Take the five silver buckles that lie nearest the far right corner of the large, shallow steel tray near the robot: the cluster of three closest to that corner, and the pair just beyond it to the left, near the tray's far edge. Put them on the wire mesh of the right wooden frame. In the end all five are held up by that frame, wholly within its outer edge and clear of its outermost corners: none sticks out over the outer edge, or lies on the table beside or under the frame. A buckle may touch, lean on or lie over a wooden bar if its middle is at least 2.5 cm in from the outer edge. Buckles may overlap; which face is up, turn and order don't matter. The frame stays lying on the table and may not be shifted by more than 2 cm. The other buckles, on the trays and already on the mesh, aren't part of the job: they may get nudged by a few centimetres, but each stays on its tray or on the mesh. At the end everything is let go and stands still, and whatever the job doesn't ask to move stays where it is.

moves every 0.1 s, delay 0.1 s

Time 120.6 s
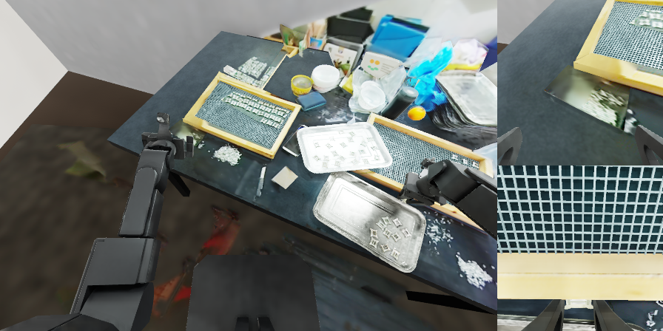C560 R628652302500600499588500452024e633567235 L438630350492552585599514500099e431608232

R504491503
R504491503
R504491503
R504491503
R505493503
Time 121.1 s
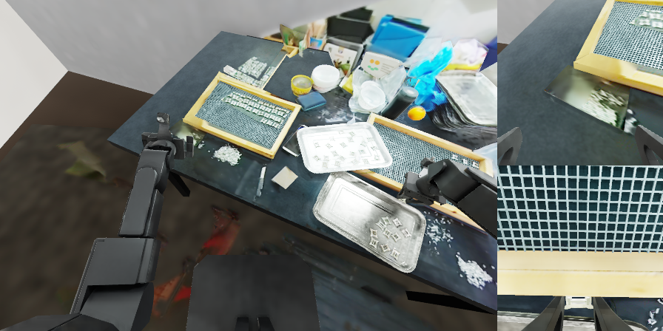C560 R628652302500600499588500453024e634567235 L438630350492552585599514500099e431608232

R504495502
R501497502
R500498502
R501498501
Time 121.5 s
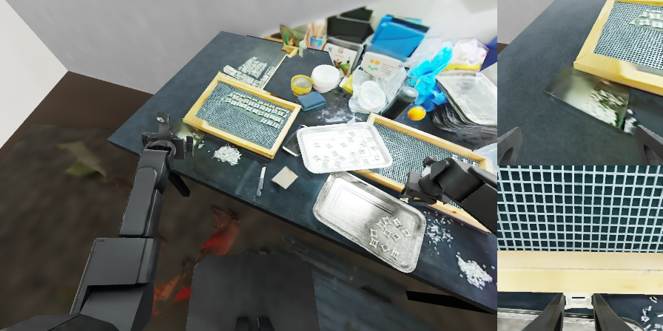C560 R629650302500600500588499453024e634566235 L438630350492552585599514500099e431608232

hold
hold
hold
hold
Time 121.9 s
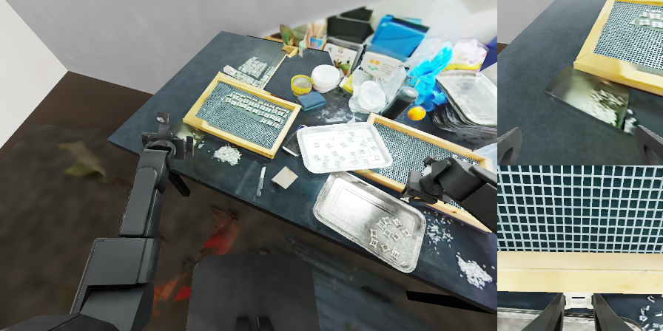C560 R629650302501600500588499453024e634565235 L438630350492552585599514500099e431608232

R499495500
R499490500
R501482502
R502477502
R508475512
